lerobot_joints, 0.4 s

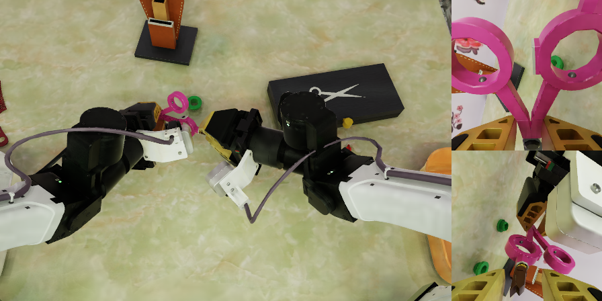R joints 36 93 37 34 -26 -104, 306 3 127, 42 84 -34, 10 33 94, 28. L joints -36 87 30 31 -8 60, 347 95 104, 81 -39 -44, -55 -23 -80, 18. Camera 2 3 707, 42 -4 -91, -2 -100 4
{"right_j1.pos": 35.9, "right_j2.pos": 92.9, "right_j3.pos": 36.6, "right_j4.pos": 34.1, "right_j5.pos": -26.3, "right_j6.pos": -103.6, "right_grip.pos": 30, "left_j1.pos": -35.8, "left_j2.pos": 86.7, "left_j3.pos": 29.8, "left_j4.pos": 31.0, "left_j5.pos": -7.7, "left_j6.pos": 60.1, "left_grip.pos": 19}

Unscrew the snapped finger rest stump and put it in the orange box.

{"right_j1.pos": 35.9, "right_j2.pos": 93.0, "right_j3.pos": 37.0, "right_j4.pos": 33.5, "right_j5.pos": -26.3, "right_j6.pos": -96.5, "right_grip.pos": 32, "left_j1.pos": -35.8, "left_j2.pos": 86.7, "left_j3.pos": 29.9, "left_j4.pos": 30.9, "left_j5.pos": -7.7, "left_j6.pos": 60.1, "left_grip.pos": 0}
